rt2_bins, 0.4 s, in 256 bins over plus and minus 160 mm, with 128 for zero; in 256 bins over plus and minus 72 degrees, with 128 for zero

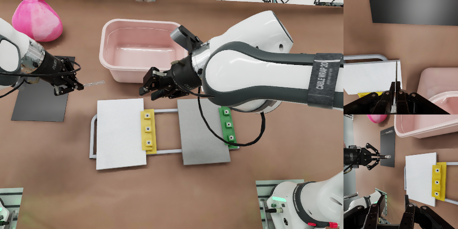R 290 -15 304, -1 67 -74, 0 -74 -67, 38. L 391 218 162, 3 -43 -90, 100 -2 4, 3. Camera 10 -9 859, 37 -11 -92, -4 -99 10

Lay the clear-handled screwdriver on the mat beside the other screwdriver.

0 128 128 128 128 128 128 141 175 194 100 148 128 126 254
